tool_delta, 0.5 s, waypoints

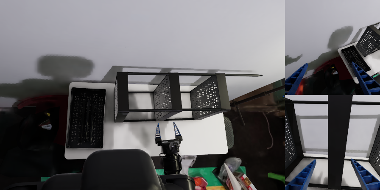R 310 1027 129, -11 6 99, 99 -5 12, 80. L -422 651 84, 28 56 78, 94 2 -35, 101. Camera 1196, 17 95 27, 98 -18 0

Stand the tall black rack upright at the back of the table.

R504505509492507507499
